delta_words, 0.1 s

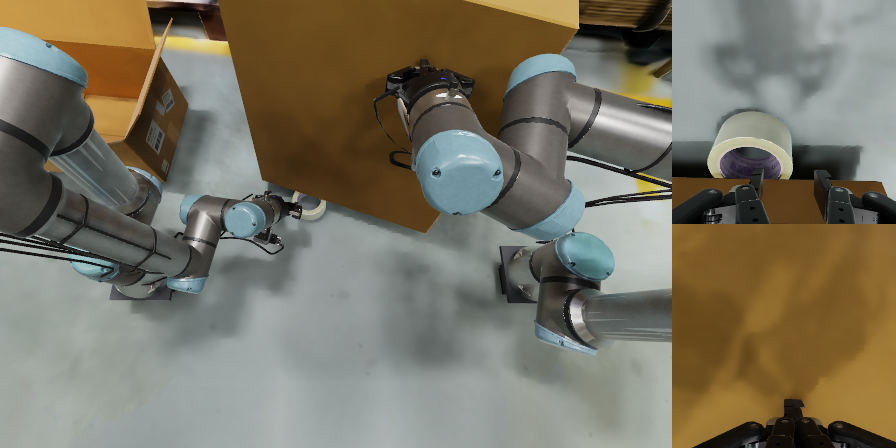R 145 447 422, 7 47 88, -100 1 8, 0. L -136 966 405, 18 85 50, -94 0 34, 46. Camera 1079, 1 94 33, 100 -1 0

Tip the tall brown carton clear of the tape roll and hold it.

R right 6 up 13 away 17 tipaway 0 close 1 L right 1 tipaway 0 close 1
